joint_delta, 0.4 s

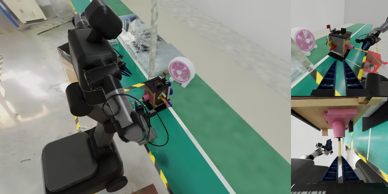R joints -12 -60 66 -78 0 -66 23, 186 -105 125, 17 99 -1, 0 -1 -100, 8. L joints -17 87 -80 -131 -113 33 -60, 235 112 199, 55 -79 -28, -81 -58 2, 18. Camera -130 -892 1081, 31 62 -73, 90 -43 1

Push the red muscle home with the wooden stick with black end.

R483508499516500497514492 L500500500500500500500501
